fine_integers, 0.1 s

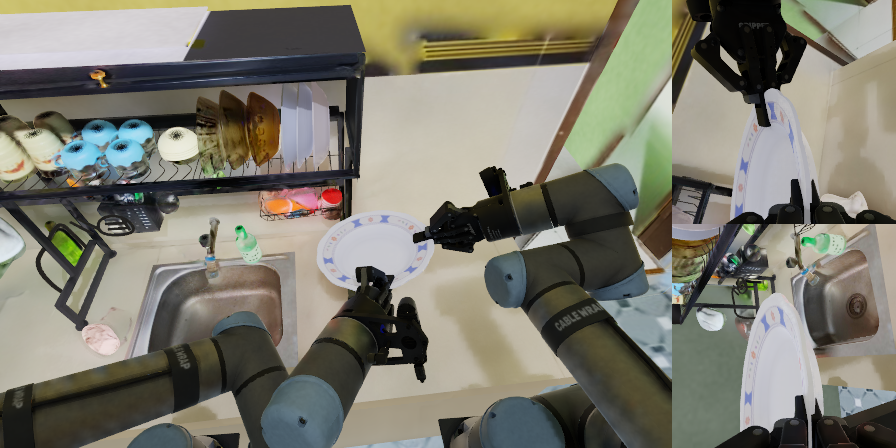R 305 -176 737, 18 83 -52, -7 -52 -85, 5. L 210 -99 740, 79 -45 -42, -55 -21 -81, 6. Camera -124 -4 1261, 67 -2 -74, -6 -100 -3
30522,-17619,73732,-21162,1855,-1533,482,21034,-9924,74013,-16648,17444,-14778,589

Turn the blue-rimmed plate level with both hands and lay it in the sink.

30386,-17458,73379,-20627,1624,-1921,0,21084,-9550,73520,-15891,17393,-14529,28
